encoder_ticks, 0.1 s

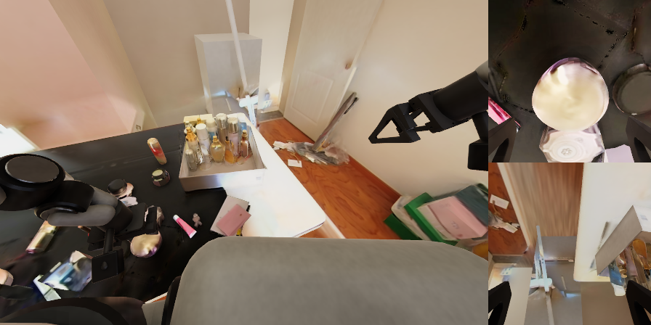R joints -67 114 -40 -143 -75 -59 4, 350 -250 313, 42 19 -89, -41 91 0, 89. L joints -97 101 -114 -118 -55 -47 -36, 206 337 80, 0 1 -100, -34 94 1, 85. Torso joints 582. Base. Camera 62 60 508, 70 1 -71, 2 -100 1
1284,3340,1595,419,1195,1374,2092,89,949,3194,754,706,1424,1510,1634,85,582,0,0,2048

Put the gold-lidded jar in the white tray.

1284,3340,1595,419,1195,1374,2092,89,964,3167,733,711,1381,1548,1682,86,582,0,0,2048
